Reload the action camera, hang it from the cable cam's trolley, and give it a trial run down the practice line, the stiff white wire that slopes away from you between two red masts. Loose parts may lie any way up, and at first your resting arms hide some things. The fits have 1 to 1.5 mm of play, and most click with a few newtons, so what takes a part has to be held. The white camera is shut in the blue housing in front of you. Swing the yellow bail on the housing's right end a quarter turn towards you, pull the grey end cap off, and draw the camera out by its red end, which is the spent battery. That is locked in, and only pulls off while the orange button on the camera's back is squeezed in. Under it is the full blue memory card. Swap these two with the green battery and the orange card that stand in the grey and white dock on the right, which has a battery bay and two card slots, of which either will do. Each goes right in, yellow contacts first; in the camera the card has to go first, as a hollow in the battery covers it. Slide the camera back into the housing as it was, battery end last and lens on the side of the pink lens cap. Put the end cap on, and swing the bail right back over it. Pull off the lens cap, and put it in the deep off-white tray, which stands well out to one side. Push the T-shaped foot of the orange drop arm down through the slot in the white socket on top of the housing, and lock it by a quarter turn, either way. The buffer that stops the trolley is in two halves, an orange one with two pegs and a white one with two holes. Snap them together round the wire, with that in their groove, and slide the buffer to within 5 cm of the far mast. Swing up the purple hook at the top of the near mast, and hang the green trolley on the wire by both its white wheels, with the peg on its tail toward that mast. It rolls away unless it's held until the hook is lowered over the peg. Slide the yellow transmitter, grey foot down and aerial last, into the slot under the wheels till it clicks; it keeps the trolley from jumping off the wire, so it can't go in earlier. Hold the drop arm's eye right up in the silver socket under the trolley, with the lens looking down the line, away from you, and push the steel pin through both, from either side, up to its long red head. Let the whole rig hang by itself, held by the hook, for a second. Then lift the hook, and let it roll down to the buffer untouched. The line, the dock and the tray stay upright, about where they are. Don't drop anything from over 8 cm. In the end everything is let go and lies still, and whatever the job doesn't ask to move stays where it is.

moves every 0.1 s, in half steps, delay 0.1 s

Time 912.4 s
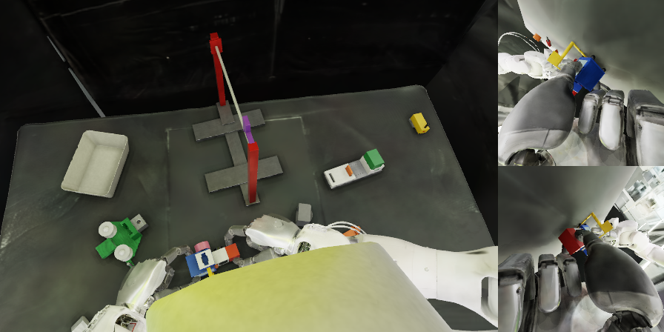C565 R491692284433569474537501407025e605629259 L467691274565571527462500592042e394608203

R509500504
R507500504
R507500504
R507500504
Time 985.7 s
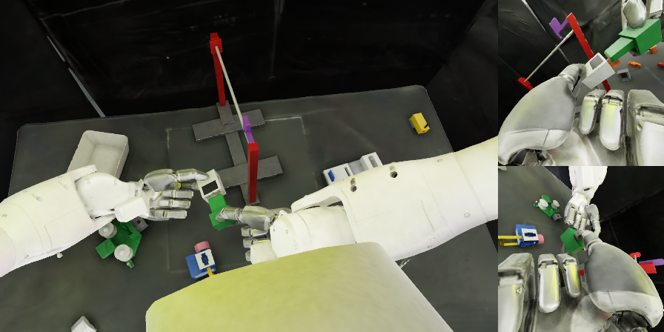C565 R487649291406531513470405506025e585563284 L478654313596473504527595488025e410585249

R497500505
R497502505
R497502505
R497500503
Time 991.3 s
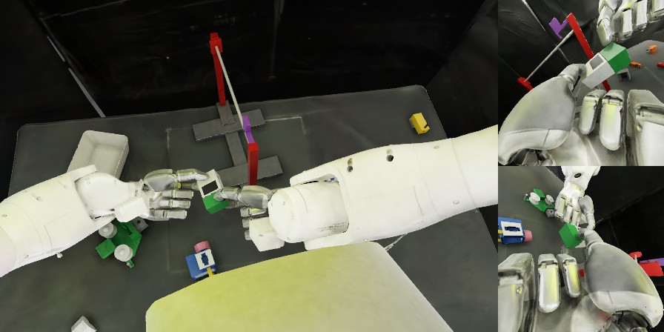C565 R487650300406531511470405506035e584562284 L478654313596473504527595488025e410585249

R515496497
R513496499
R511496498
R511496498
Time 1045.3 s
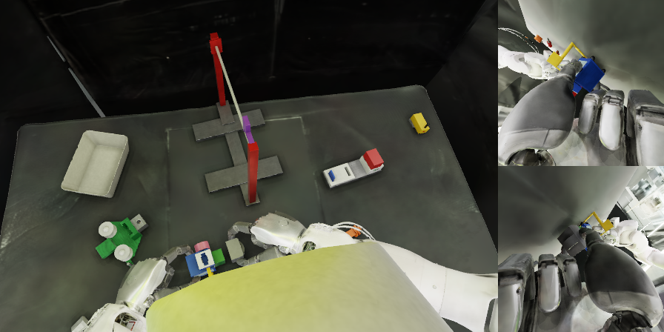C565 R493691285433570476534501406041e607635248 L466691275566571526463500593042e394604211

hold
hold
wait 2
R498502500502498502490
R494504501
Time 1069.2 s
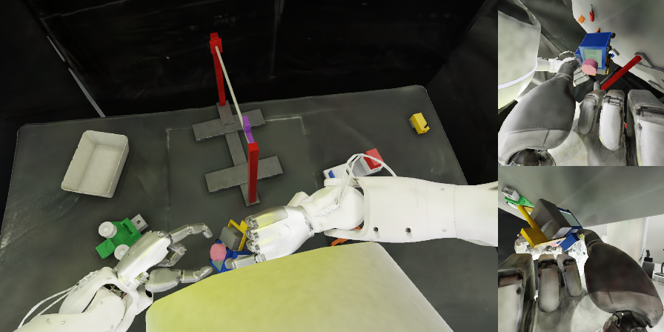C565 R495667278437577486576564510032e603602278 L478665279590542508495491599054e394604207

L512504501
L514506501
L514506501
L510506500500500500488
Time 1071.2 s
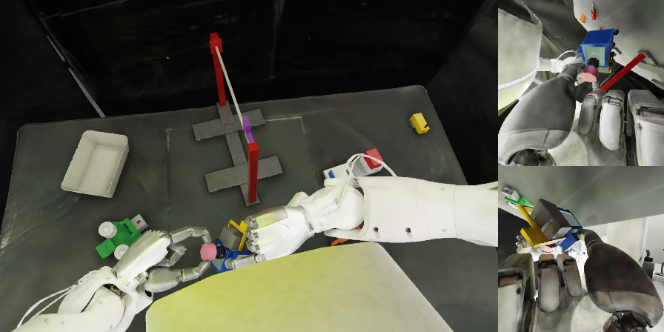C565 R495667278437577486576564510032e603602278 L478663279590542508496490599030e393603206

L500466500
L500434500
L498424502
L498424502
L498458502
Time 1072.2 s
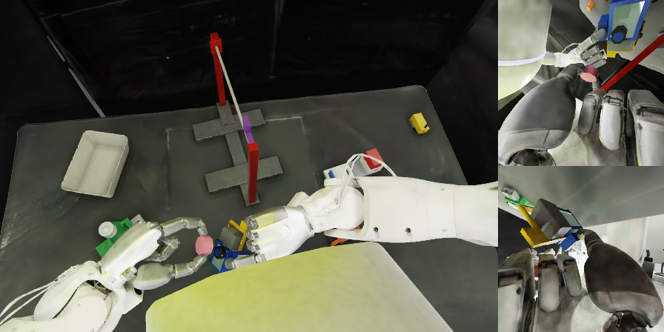C565 R495667278437577486576564510032e603602278 L478647279590542508496490599030e391595201

L467560548500508535490e504516528
L443584573497508551490e507524541
L415594598496504565490e509526551
L382592619496496575490e514526558
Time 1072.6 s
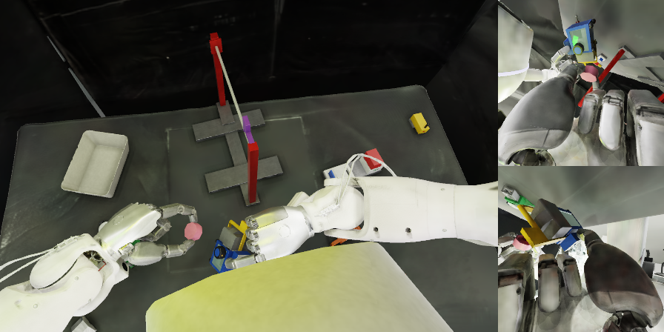C565 R495667278437577486576564510032e603602278 L467662291573568503504492600030e392599208

L349578635495488581490e518524565
L327554634493478580490e520518568
L317524624493472578490e523512564
L321498604494468572490e524508560
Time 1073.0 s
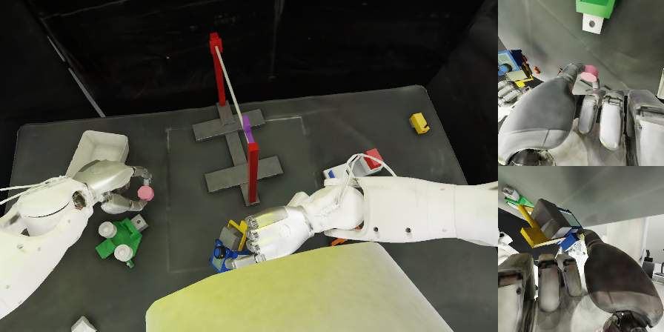C565 R495667278437577486576564510032e603602278 L433678318521598503495498600030e396603220

L345480579495468558490e522504550
L380474551496474544490e518502539
L430480528498486526490e511500523
L477492511500494508490e504500509
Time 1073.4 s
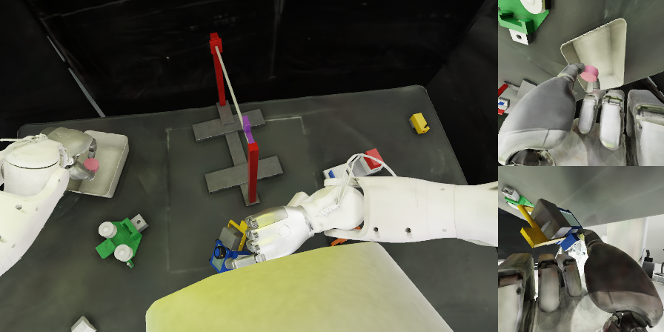C565 R495667278437577486576564510032e603602278 L403674332482598499476496597030e400604230

L497498503
hold
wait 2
L500510500
L500522500
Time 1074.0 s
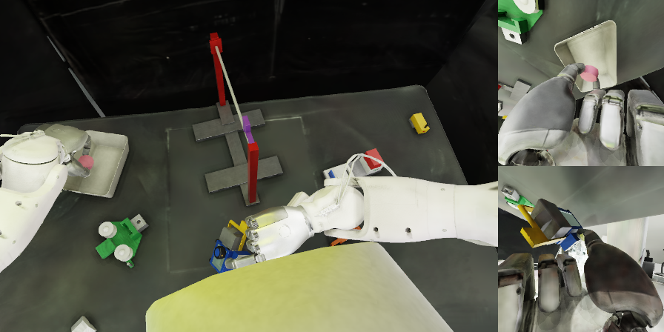C565 R495667278437577486576564510032e603602278 L401674333480598499475495597030e400604231

L500528498
L500526500
L500526500
L502526500
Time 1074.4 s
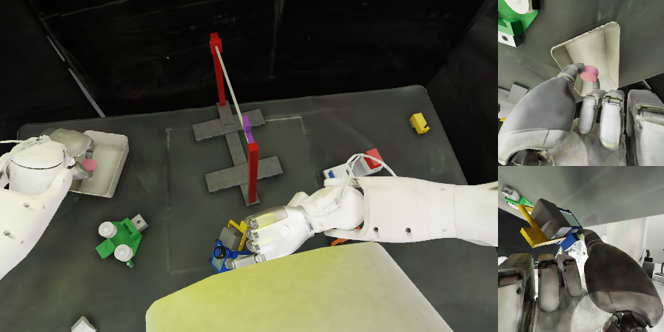C565 R495667278437577486576564510032e603602278 L401679333480598499474495597030e401606232

L502526498
L502526498498502500490
L500526500
L502526500
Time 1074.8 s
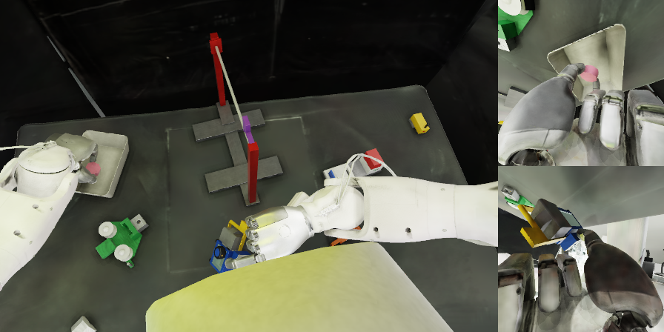C565 R495667278437577486576564510032e603602278 L401684333480598499475496597030e403608233

L502528500
L502528500
L502526498
L502526498
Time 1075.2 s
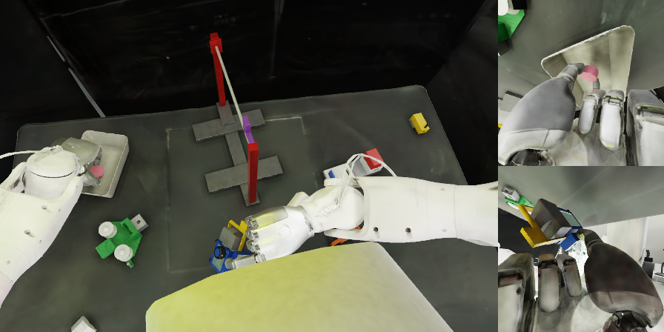C565 R495667278437577486576564510032e603602278 L401690333480598499475496597030e405610235

L500520500
L502514500
L502506498500500500514
L502502498500500500509
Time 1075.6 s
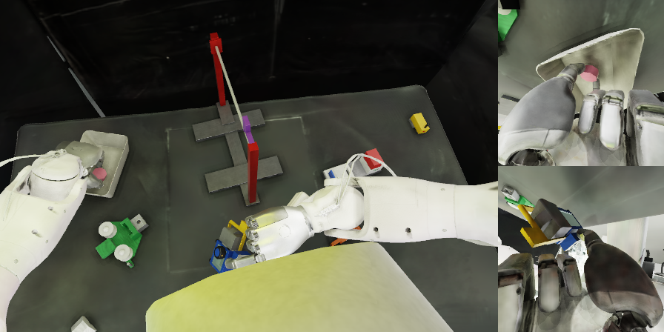C565 R495667278437577486576564510032e603602278 L401693333480598499475496597030e406612236

L498502500500500500509
L498502500
hold
hold
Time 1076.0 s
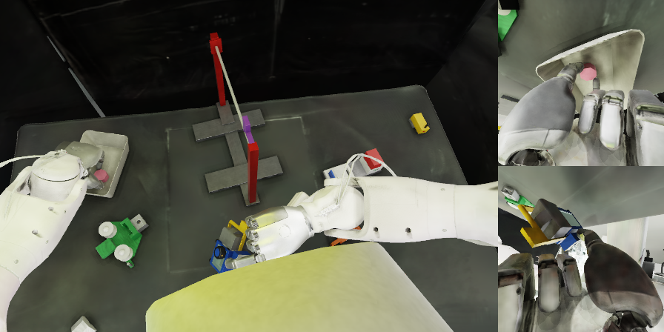C565 R495667278437577486576564510032e603602278 L401693333480598499475496597034e406612236

L500500500500500500508
L500500500500500500508
L500500500500500500505
hold
hold
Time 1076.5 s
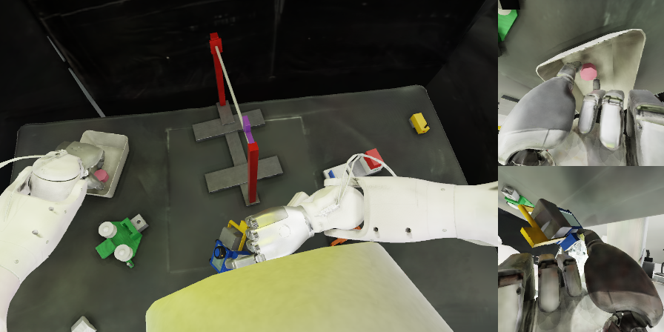C565 R495667278437577486576564510032e603602278 L401693333480598499475496597040e406612235

hold
L502492498
L504484499
L500478500
L498476502
L498446502
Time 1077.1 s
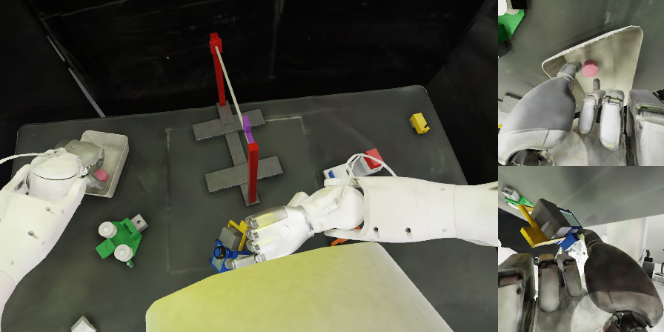C565 R495667278437577486576564510032e603602278 L402690333480598499475496597040e405610234

L498418502
L496444501
L496484501
hold
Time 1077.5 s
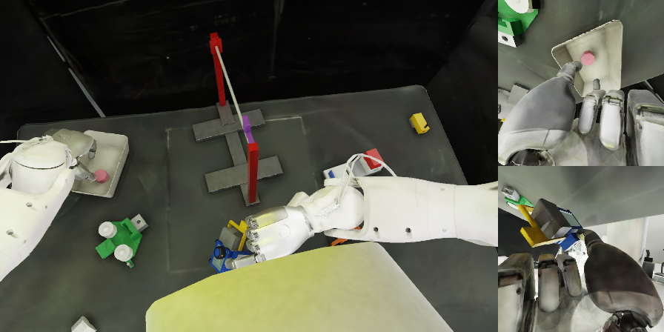C565 R495667278437577486576564510032e603602277 L402679333480598499475496597040e402606232

hold
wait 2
R498496500496504501490e502500498
R491488502483518504490e507502495
R486478509465538509490e515506489
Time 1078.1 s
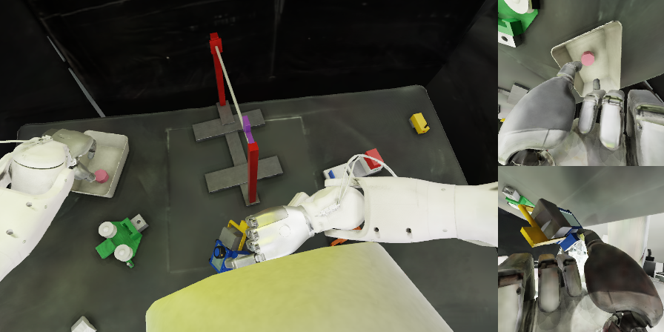C565 R494667278436575485576565505032e603602277 L402679333480598499475496597041e402606232

R488478518451552508490e522508484
R496486528440564503490e525508481
R508502537434572500490e528506477
R526524539432574493490e528506477
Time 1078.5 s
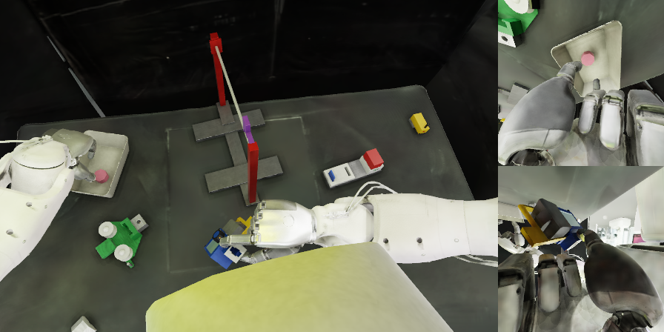C565 R493663283427567487563559450032e608603274 L402679333480598499475496597041e402606232

R543544530431570487490e528506475
R552554516436562484490e526504477
R553558501444552484490e521504480
R544550493456540484490e516502485
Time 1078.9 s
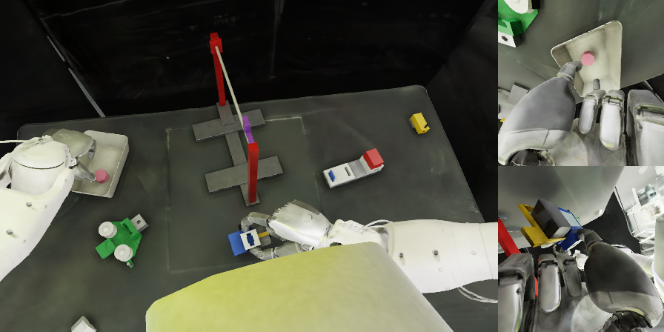C565 R502673288428569491530518406032e613604269 L402679333480598499475496597041e402606232

R528530492474524490490e508502492
R511510496491508496490e503500497
hold
hold
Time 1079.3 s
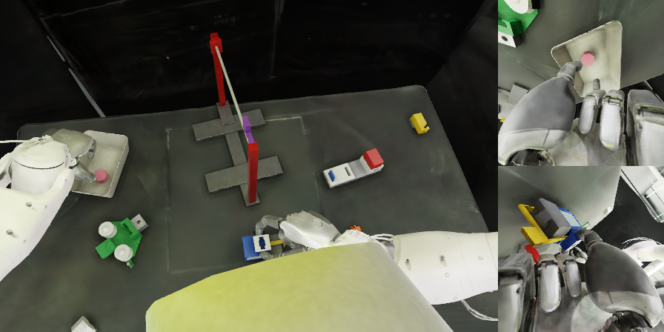C565 R507678286431572490516501401032e615604267 L402679333480598499475496597041e402606232

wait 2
R498506500
R498512500
R500514498
R500514498500500498490
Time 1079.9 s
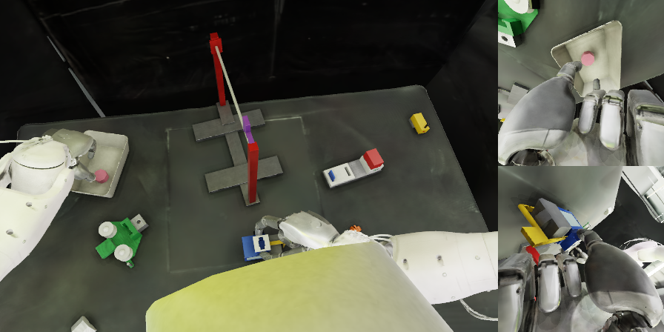C565 R507680286431572490516501401032e614605268 L402679333480598499475496597041e402606232

R498512500
R498510500
R500504500500500500514e504510493
R500500498500500500507e506508491
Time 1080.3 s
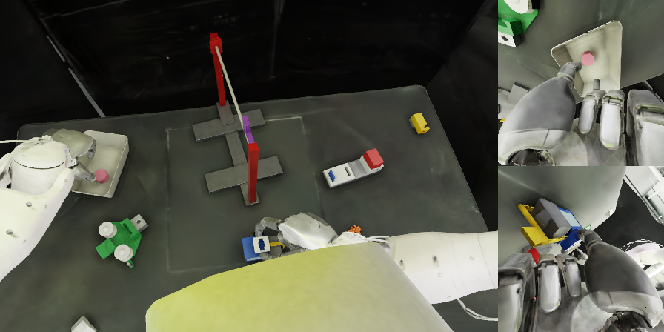C565 R507682287432572490516501401032e613606268 L402679333480598499475496597041e402606232

R500502498500500500507
hold
hold
hold
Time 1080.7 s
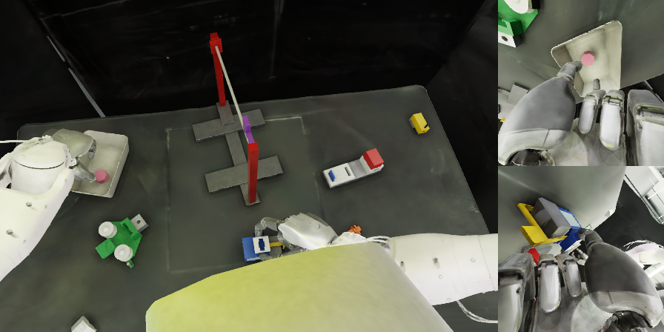C565 R507682286432572490516501401035e614607267 L402679333480598499475496597041e402606232

R500500500500500500513
R500500500500500500513
R500500500500500500508
hold
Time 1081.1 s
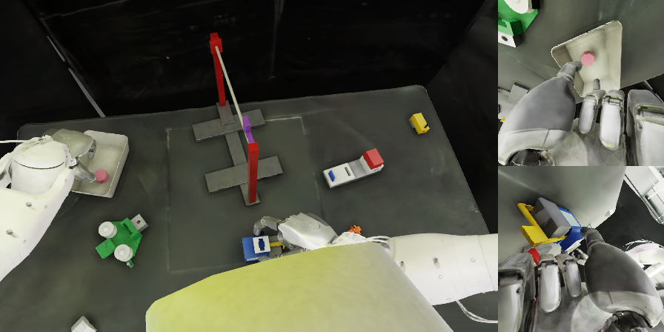C565 R507682286432572490516501401046e614607267 L402679333480598499475496597041e402606232

hold
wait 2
R508492502
R516484501
R520482504
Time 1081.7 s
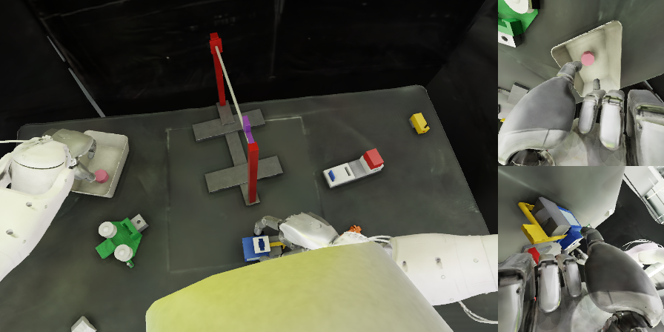C565 R508681286432572490516501401047e615606266 L402679333480598499475496597041e402606232

R518482504
R512480503
R506478501
R502448502
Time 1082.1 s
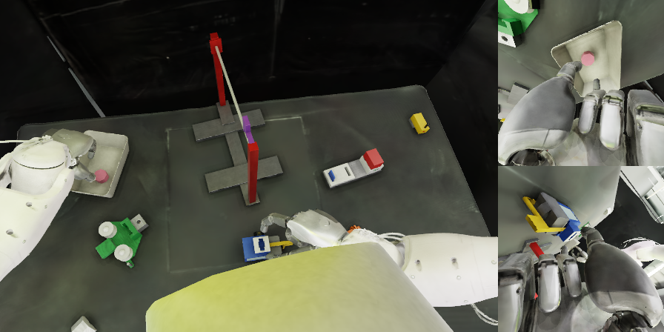C565 R511677287432572490516501401047e619603264 L402679333480598499475496597041e402606232

R500418502
R501446504
R502486502
hold
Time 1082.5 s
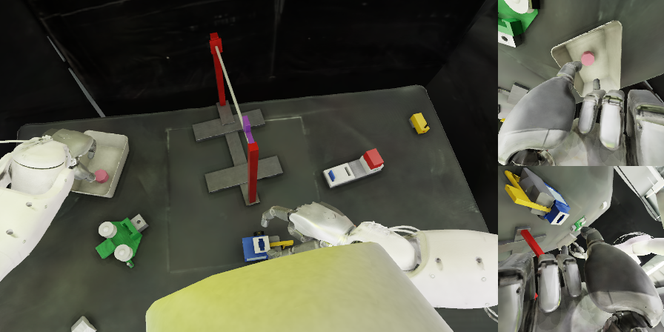C565 R511666287432572490516501401047e622598261 L402679333480598499475496597041e402606232

hold
R506506499501498496500e502498498
R522522495506490483500e505492495
R543540489514480466500e511486488
R567552492519474453500e516482483
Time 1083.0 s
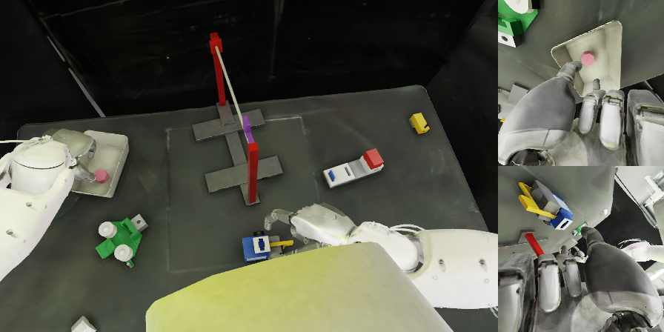C565 R514669286440579489522503402047e623597260 L402679333480598499475496597041e402606232

R588560499520474445500e519478480
R606558511522476439500e517478477
R614550521524480438500e517482477
R607536526523486444500e515484479
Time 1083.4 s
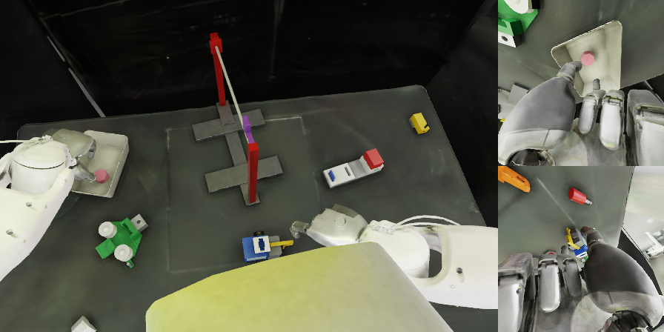C565 R534681286480598495542504409047e627593256 L402679333480598499475496597041e402606232

R587522523516492456500e512488482
R554510516510496474500e507494487
R521502507504498491500e503496495
R504500501
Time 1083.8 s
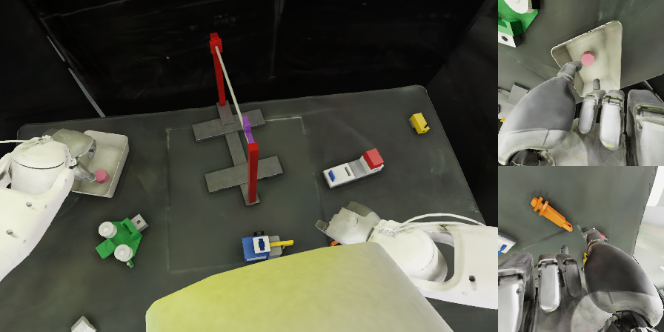C565 R550685290507600504548501412047e629591253 L402679333480598499475496597041e402606232

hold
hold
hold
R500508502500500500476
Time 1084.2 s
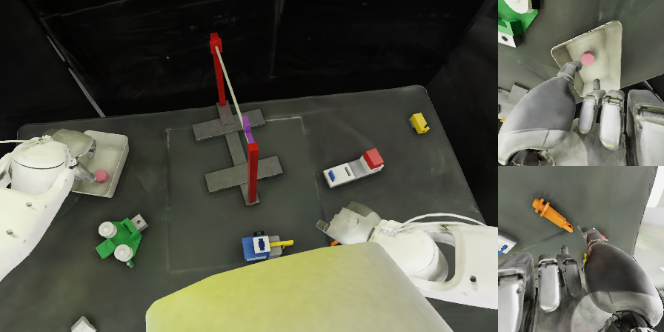C565 R550685290507600504548501412047e629591253 L402679333480598499475496597041e402606232

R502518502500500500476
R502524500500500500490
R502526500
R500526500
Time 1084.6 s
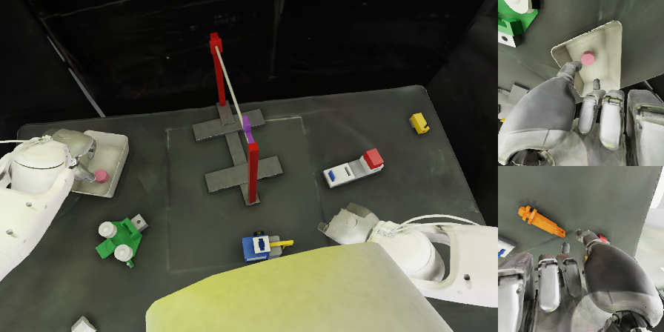C565 R550689291507600504548501412023e628592255 L402679333480598499475496597041e402606232

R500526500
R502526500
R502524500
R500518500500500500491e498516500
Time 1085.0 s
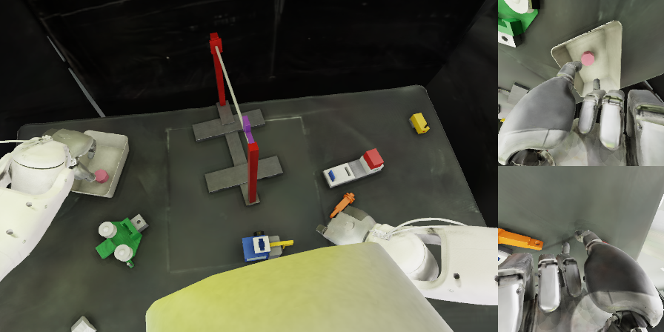C565 R551694291507600504548501412023e626594257 L402679333480598499475496597041e402606232

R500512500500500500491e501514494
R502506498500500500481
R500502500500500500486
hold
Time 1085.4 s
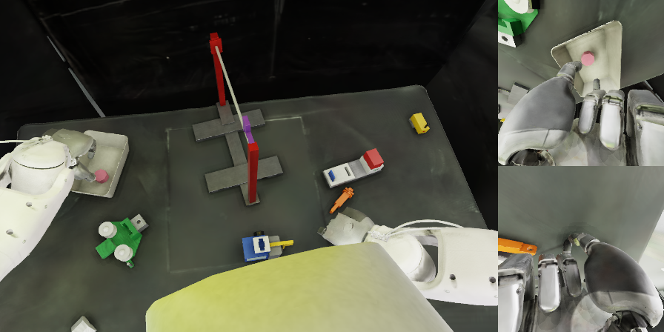C565 R551697291507600505548501412000e626596257 L402679333480598499475496597041e402606232

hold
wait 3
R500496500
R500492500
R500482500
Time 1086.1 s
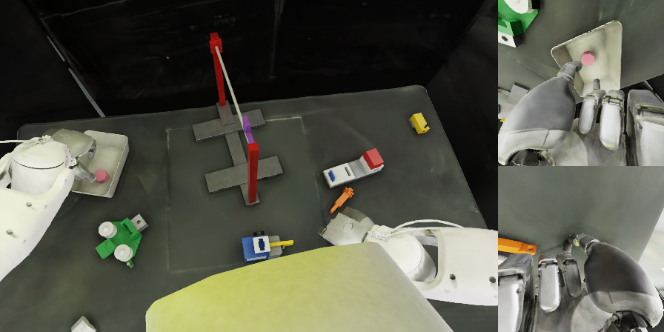C565 R551696291507600504548501412000e626595257 L402679333480598499475496597041e402606232

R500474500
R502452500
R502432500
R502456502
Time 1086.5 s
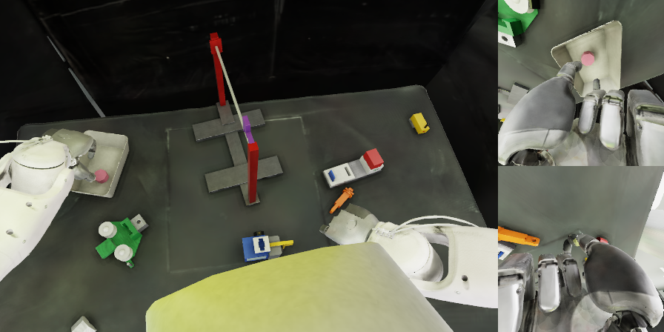C565 R551688291507600504548500412000e628593254 L402679333480598499475496597041e402606232

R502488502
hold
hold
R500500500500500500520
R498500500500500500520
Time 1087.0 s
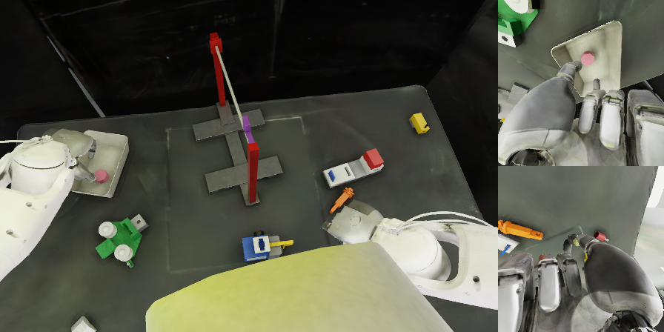C565 R551685291507600505548501412002e630592251 L402679333480598499475496597041e402606232

R498500500500500500514
hold
hold
hold
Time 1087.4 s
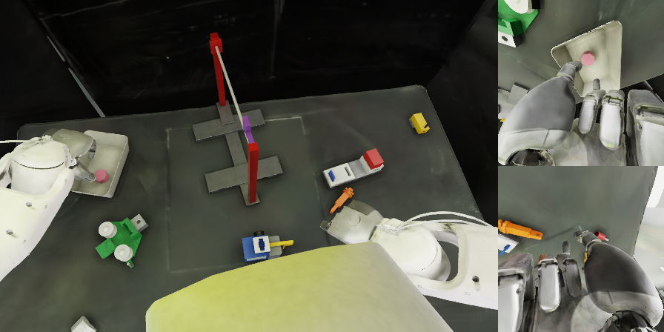C565 R551685291507600504548501412018e630591251 L402679333480598499475496597041e402606232

hold
R500490500500500500507
R500480500500500500507
R498472500500500500514
R496466499500500500512
R498478500500500500507
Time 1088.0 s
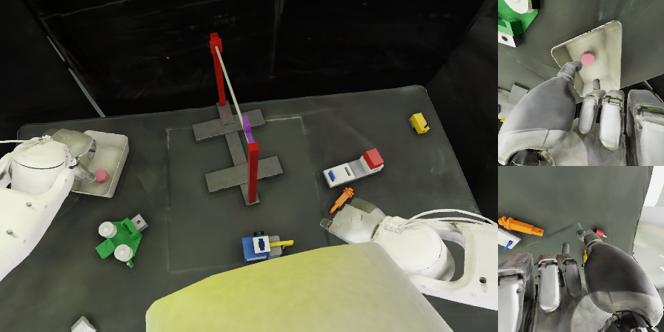C565 R550680291507600504548501412031e631591249 L402679333480598499475496597041e402606232

R500494500
hold
hold
R504508511505494495500e495500511
R514526540515482477500e478502542
